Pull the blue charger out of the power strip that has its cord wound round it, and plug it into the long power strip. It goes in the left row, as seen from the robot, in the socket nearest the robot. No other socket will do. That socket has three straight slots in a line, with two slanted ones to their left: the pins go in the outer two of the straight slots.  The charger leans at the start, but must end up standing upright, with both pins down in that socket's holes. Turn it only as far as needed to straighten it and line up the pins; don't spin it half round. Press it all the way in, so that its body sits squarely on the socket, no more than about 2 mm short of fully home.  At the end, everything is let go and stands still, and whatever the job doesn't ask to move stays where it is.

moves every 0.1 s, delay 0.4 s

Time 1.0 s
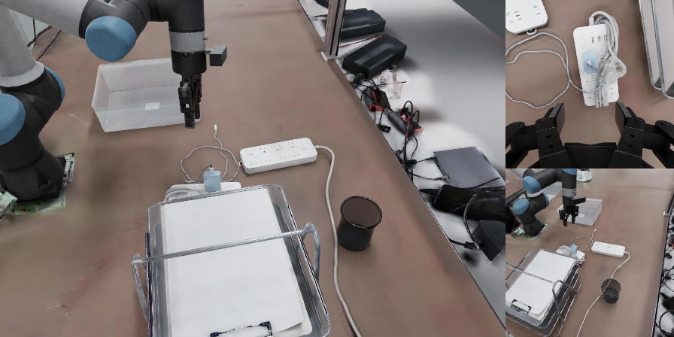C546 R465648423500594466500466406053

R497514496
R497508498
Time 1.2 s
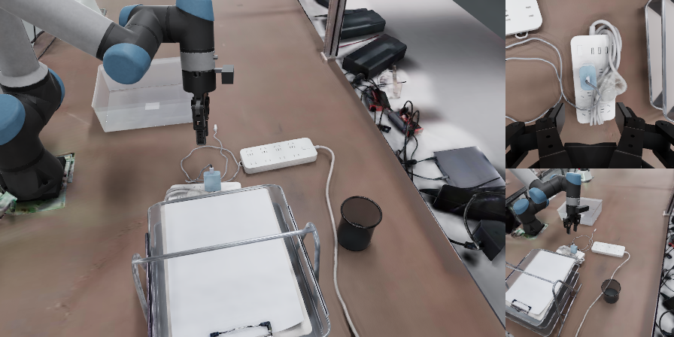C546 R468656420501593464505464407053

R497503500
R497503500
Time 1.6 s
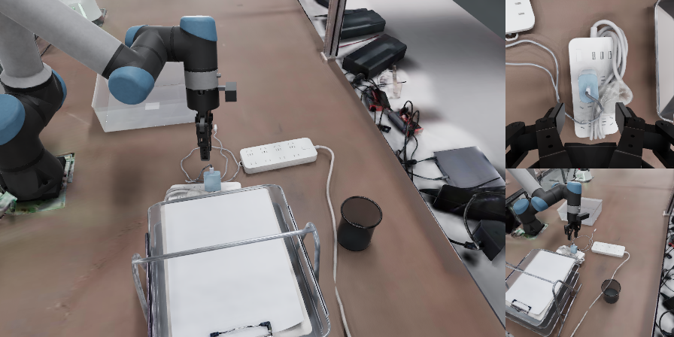C546 R469662418501593464505464407053

hold
hold
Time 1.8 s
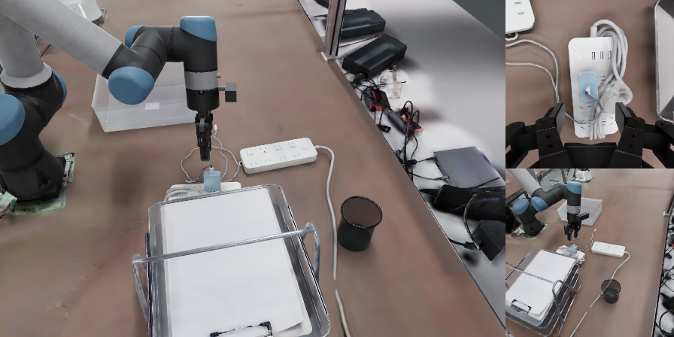C546 R469662418501593464505464407053

hold
hold
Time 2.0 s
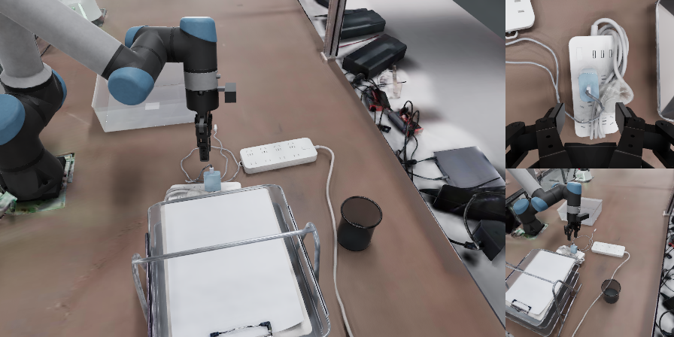C546 R468663418501593464506464407053

hold
hold
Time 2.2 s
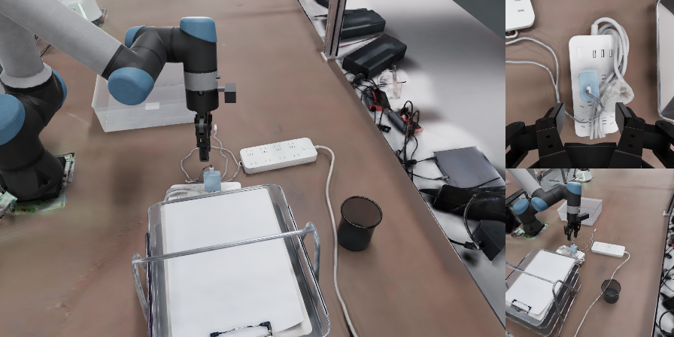C546 R468663418501593464506464407053

hold
hold
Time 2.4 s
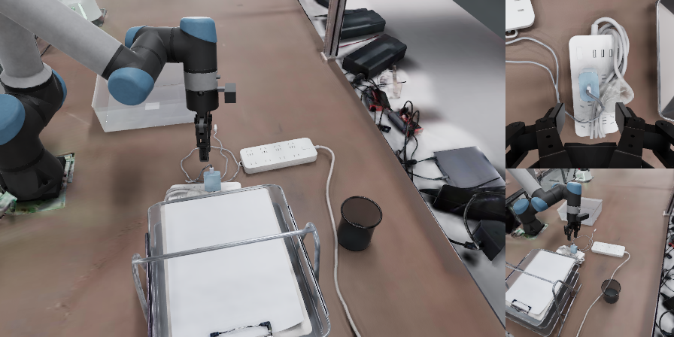C546 R468663418501593464506464407053

hold
hold
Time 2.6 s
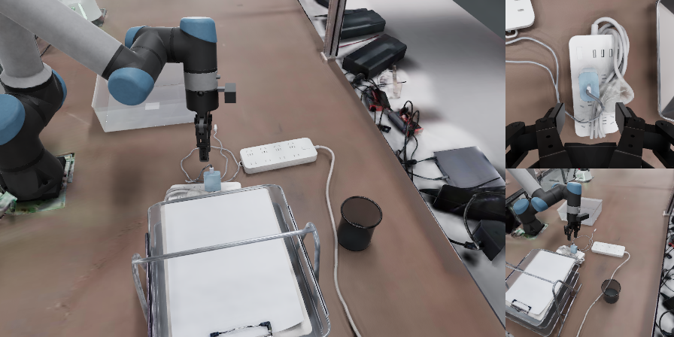C546 R468663418500593464506464407053

hold
hold
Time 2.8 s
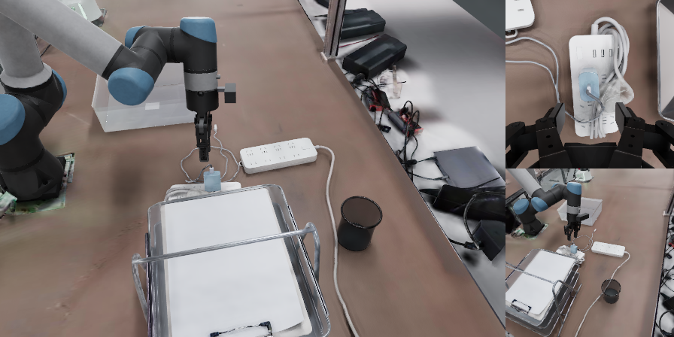C546 R468663418500593464506464407053

hold
hold
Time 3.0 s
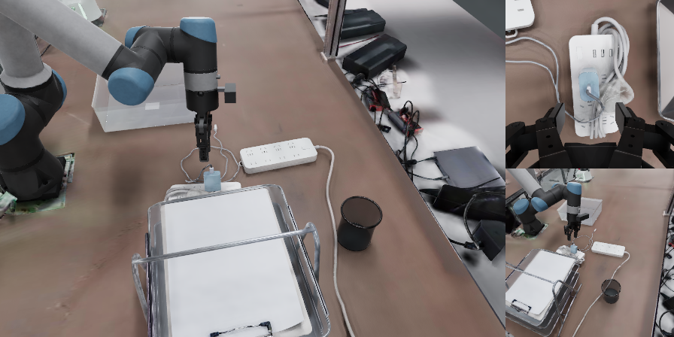C546 R468663418500593464506464407053

hold
hold
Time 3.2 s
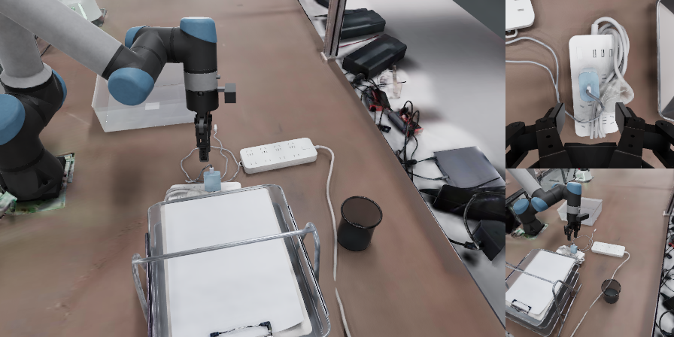C546 R468663418500593464506464407053

hold
hold
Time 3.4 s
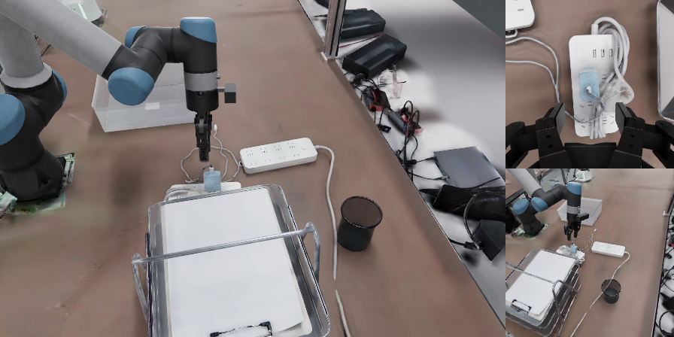C546 R468663418500593464506464407053

hold
hold
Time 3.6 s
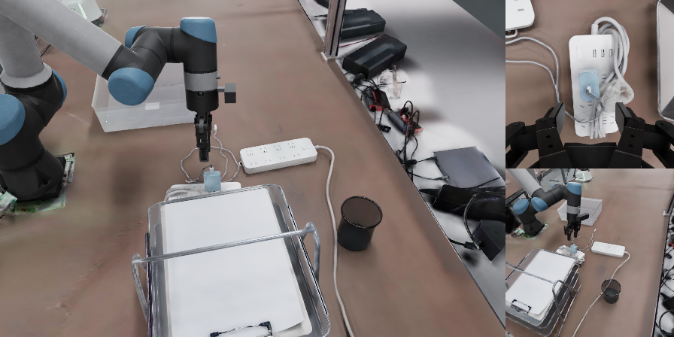C546 R468663418500593464506464407053

hold
hold
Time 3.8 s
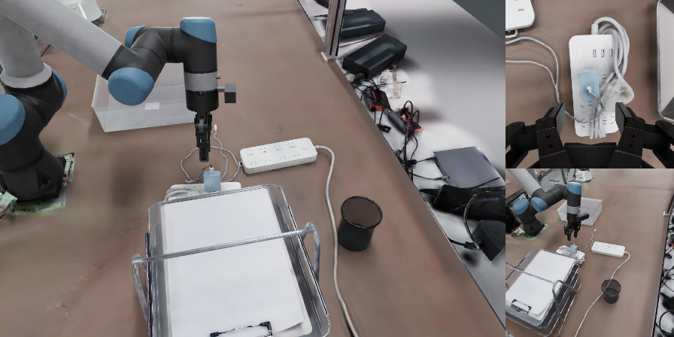C546 R468663418500593464506464407053

hold
hold
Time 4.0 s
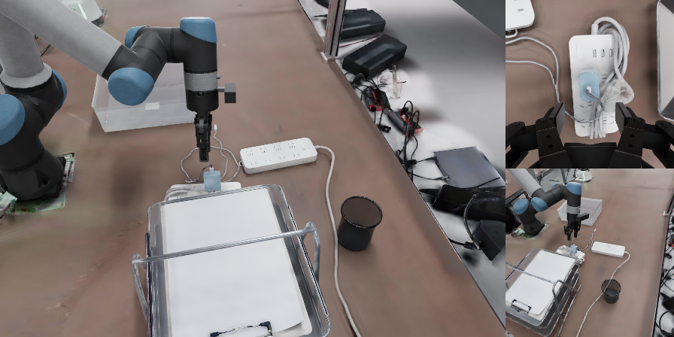C546 R468663418500593464506464407053

hold
hold
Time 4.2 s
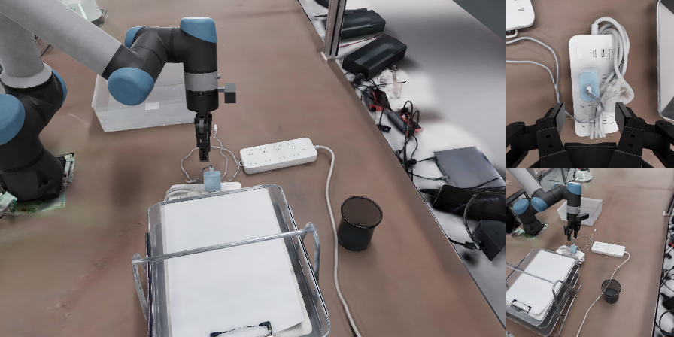C546 R468663418500593464506464407053

hold
hold
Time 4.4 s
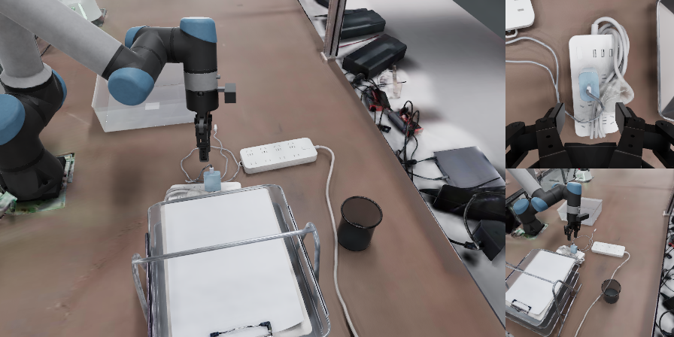C546 R468663418500593464506464407053

hold
hold
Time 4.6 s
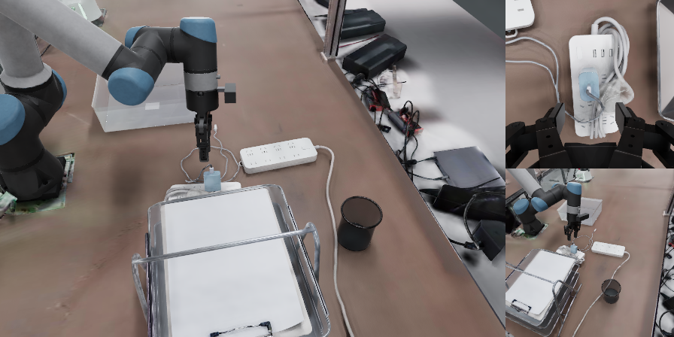C546 R468663418500593464506464407053

hold
hold
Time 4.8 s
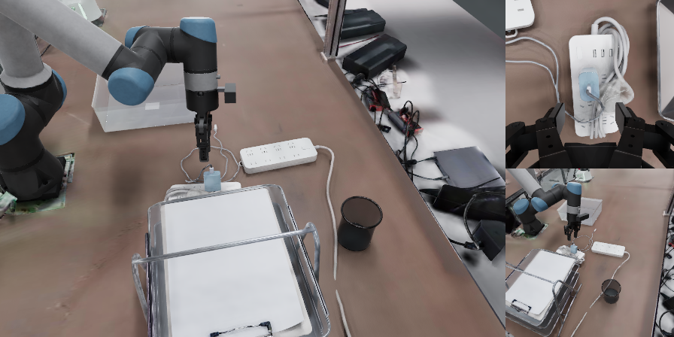C546 R468663418500593464506464407053

hold
hold
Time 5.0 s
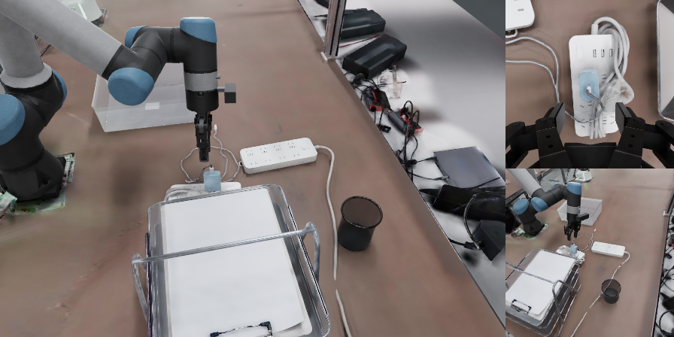C546 R468663418500593464506464407053

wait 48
R505508498500499500500
R509515496500497500500
R510526491500495500493
R508531488500493500493
R504532487500495501494
R502529489
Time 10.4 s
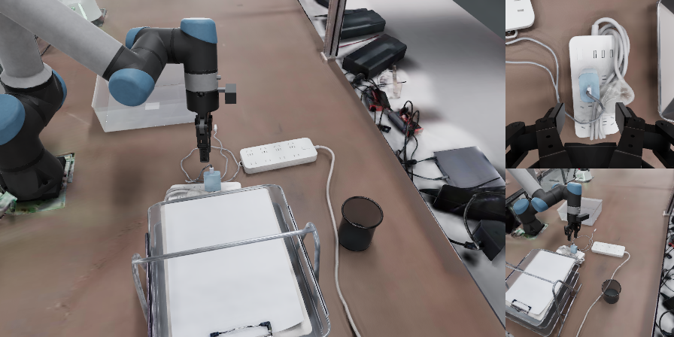C546 R470665418501593464507464407053

R500521492
R500516493
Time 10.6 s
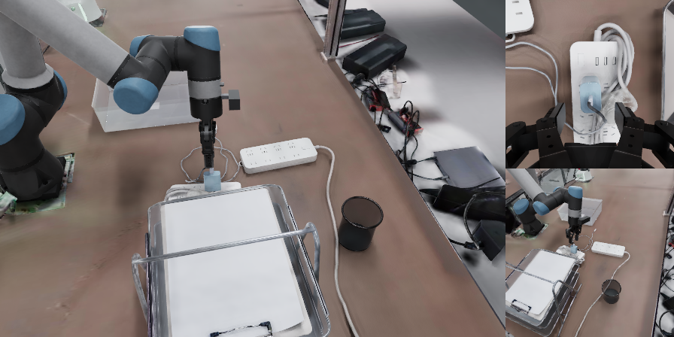C546 R471670416502593464510464407046

R500507496
R500503498
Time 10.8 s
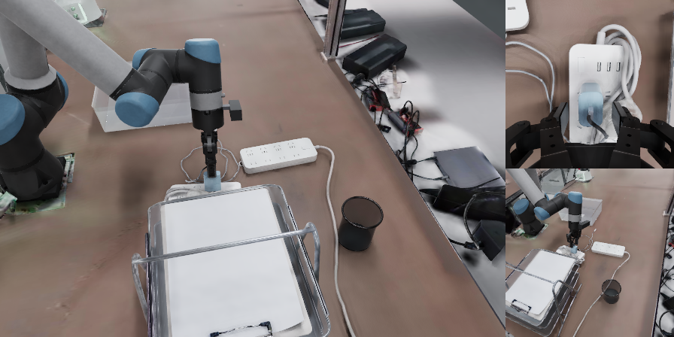C546 R472677414502593464513464408046

hold
hold
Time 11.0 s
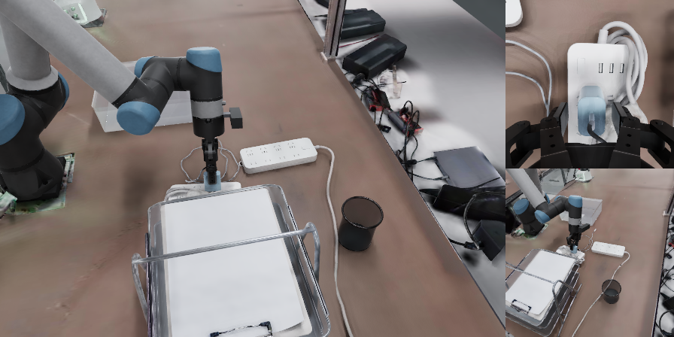C546 R472679413502593463513463408046

hold
hold
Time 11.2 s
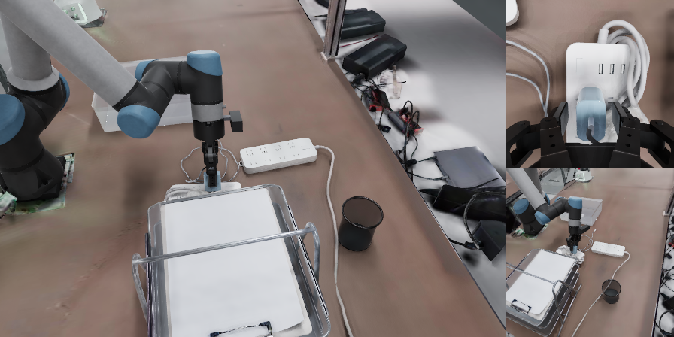C546 R472680412502593463513464408046

hold
hold
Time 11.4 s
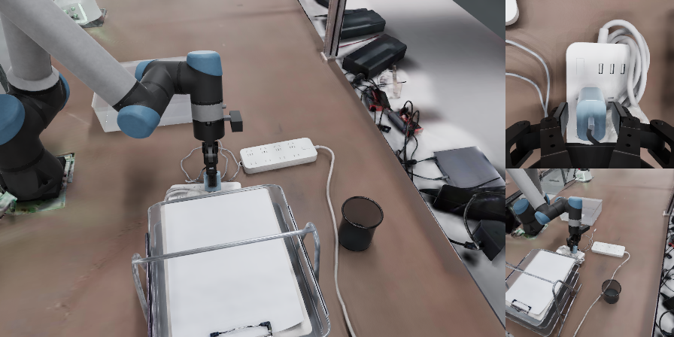C546 R472680412502593464513464408046

hold
hold
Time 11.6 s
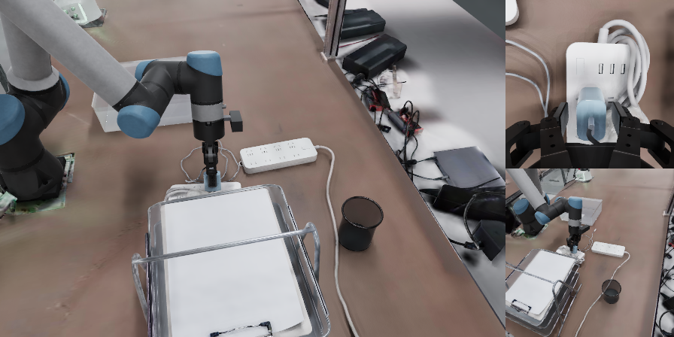C546 R472680412502593464513464408046

hold
hold
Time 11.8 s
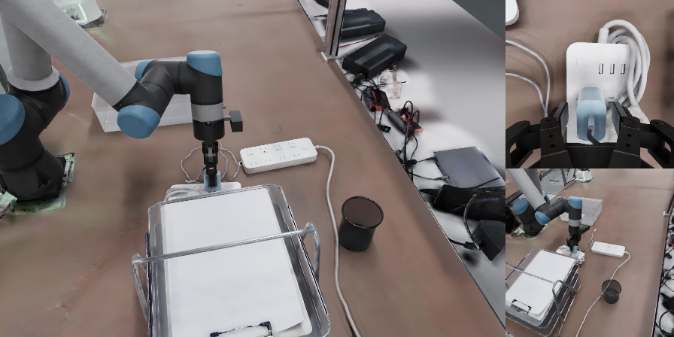C546 R472680412502593464513464408046

hold
hold
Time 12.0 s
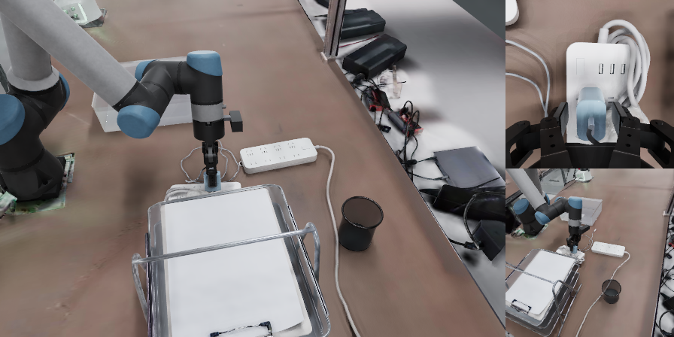C546 R472680412502593464513464408046

hold
hold
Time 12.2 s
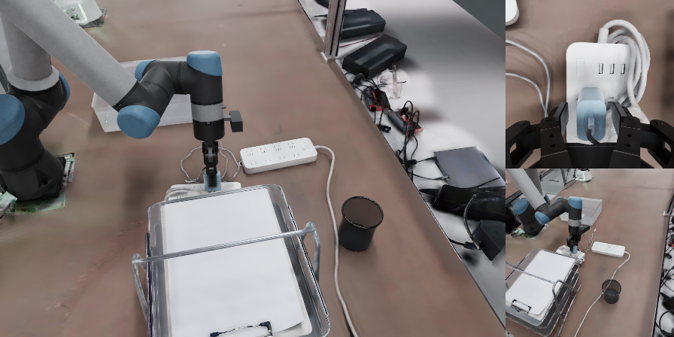C546 R472680412502593464513464408046

hold
hold
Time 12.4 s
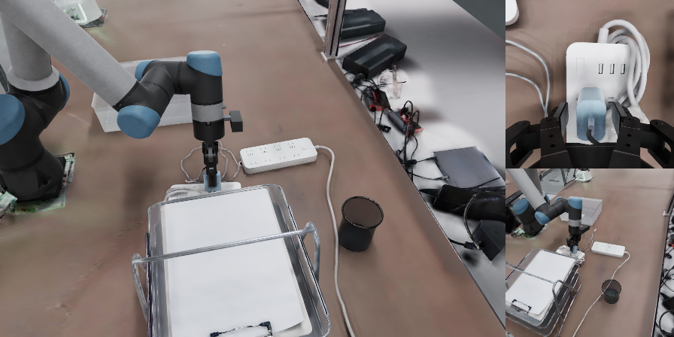C546 R472680412502593464513464408046

hold
hold
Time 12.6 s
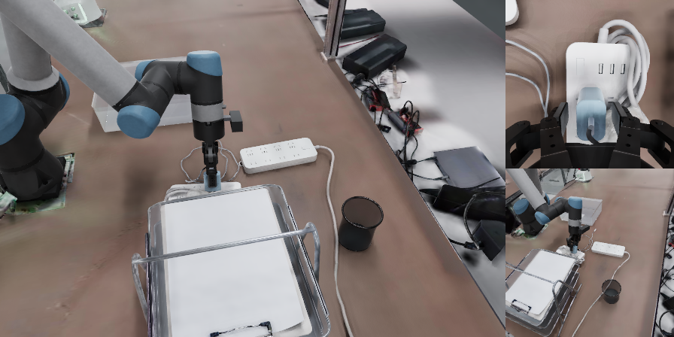C546 R472680412502593464513464408046

hold
hold
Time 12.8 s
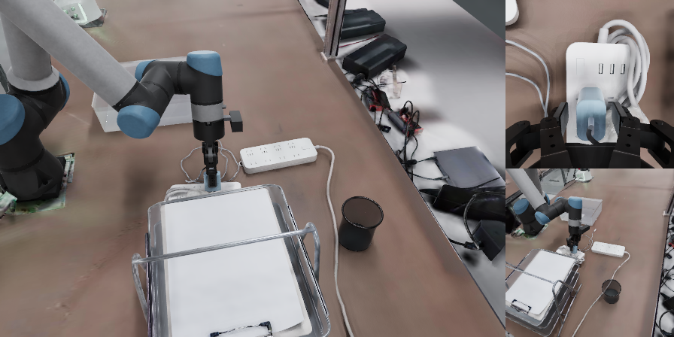C546 R472680412502593464513464408046

hold
hold
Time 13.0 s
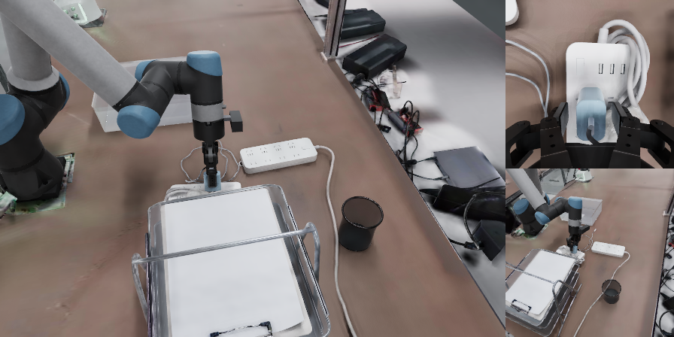C546 R472680412502593464513464408046

hold
hold
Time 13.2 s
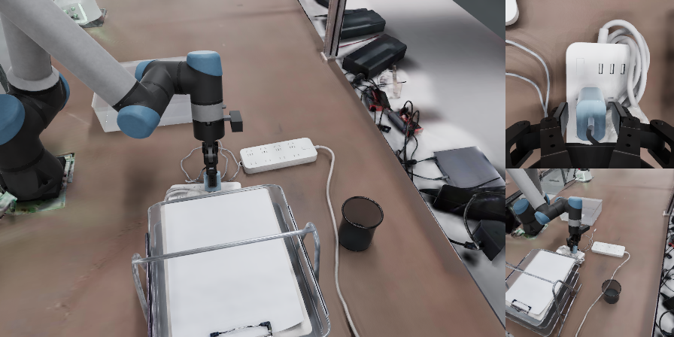C546 R472680412502593464513464408046

hold
hold
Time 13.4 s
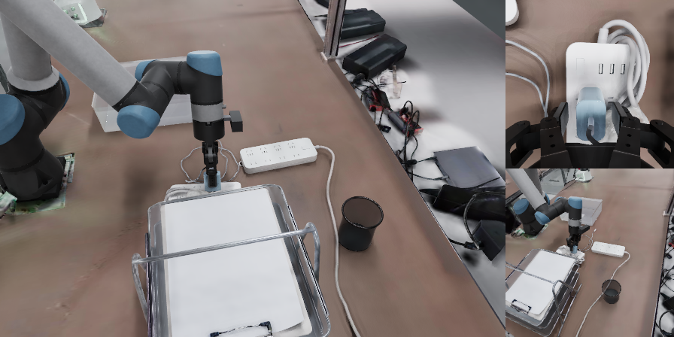C546 R472680412502593464513464408046

hold
hold
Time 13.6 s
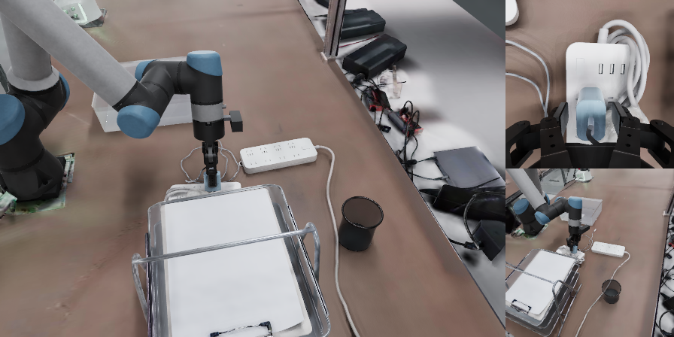C546 R472680412502593464513464408046

hold
hold
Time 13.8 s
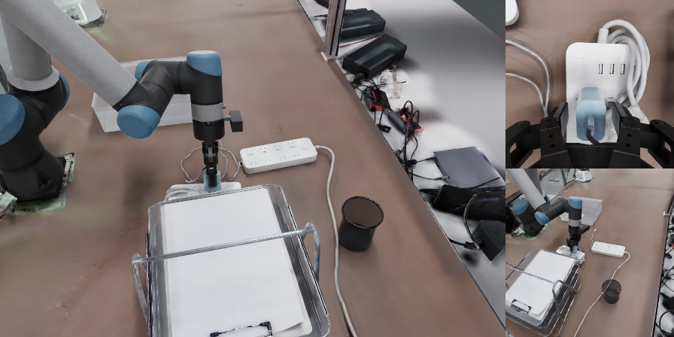C546 R472680412502593464513464408046

hold
hold
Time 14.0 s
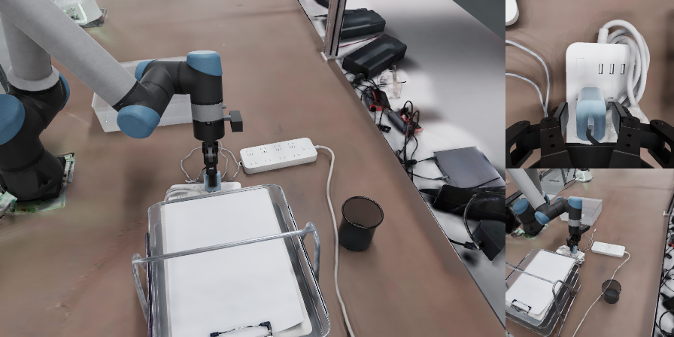C546 R472680412502593464513464408046

hold
hold
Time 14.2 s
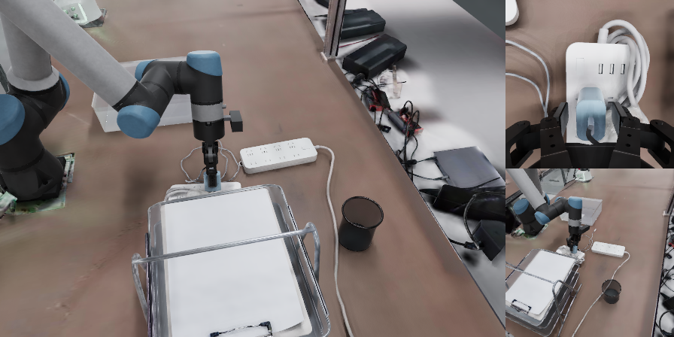C546 R472680412502593464513464408046

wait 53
R500500500500500500460
R500500500500500500460
R500500500500500500460
R500500500500500500473
R500501500500500500474
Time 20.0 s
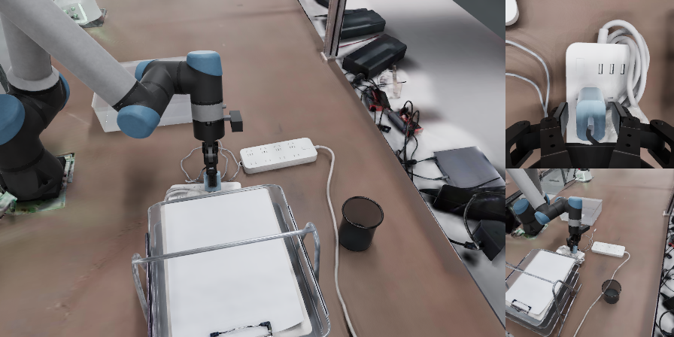C546 R472680412502593464513464408043

R500501500500500500474
R500500500500500500474
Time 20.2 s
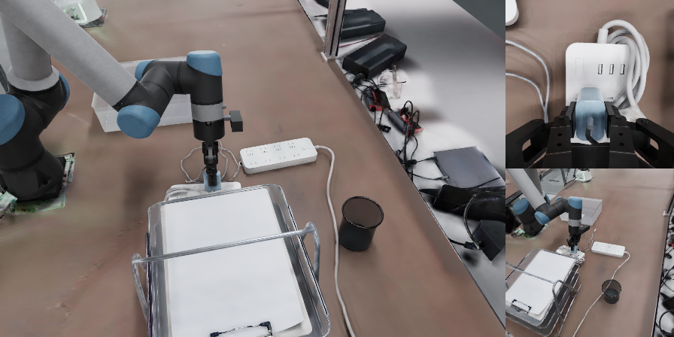C546 R472680412502593464513464408026

hold
hold
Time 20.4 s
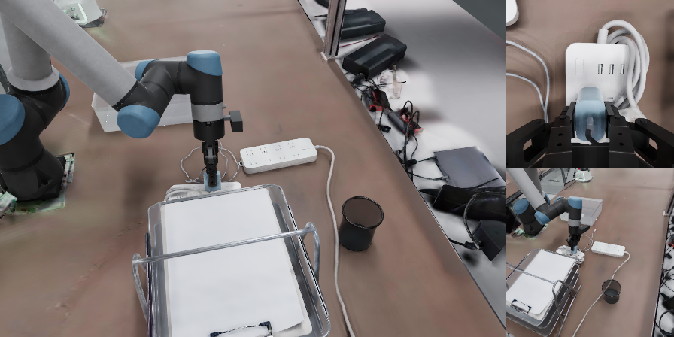C546 R472679412503593464513464408026

hold
hold
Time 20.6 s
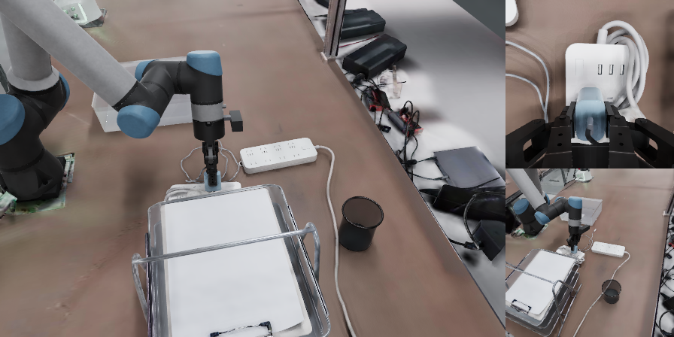C546 R472679412503593464513464408026

R500497501
R500493503
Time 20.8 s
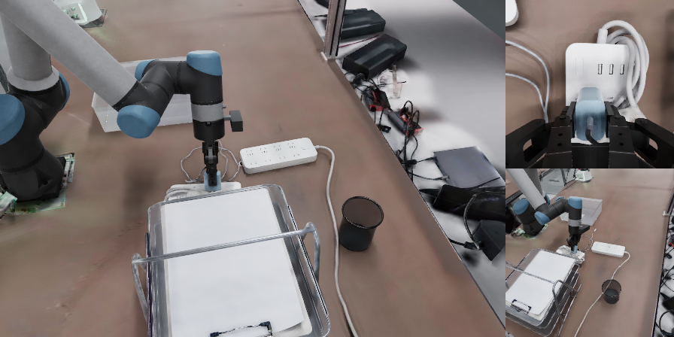C546 R472679412503593464513464408026

R500489504
R500488505
